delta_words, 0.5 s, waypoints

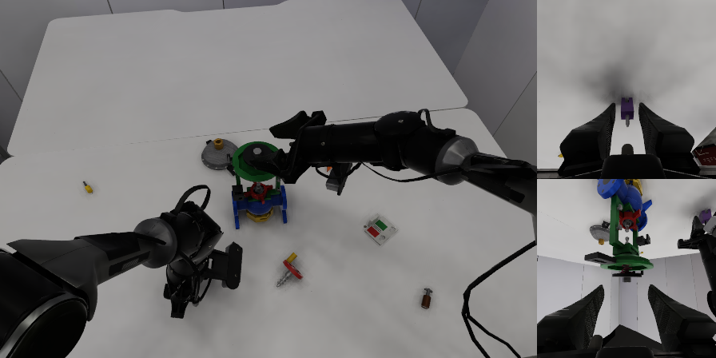R 2 475 425, -80 48 37, -41 1 -91, 67. L -157 664 255, -25 97 0, -3 -1 -100, 34. Camera 688, 0 80 60, 100 0 0

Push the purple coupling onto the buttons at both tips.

R up 1 tipnear 1 open 1 L near 1 tipaway 0 close 34
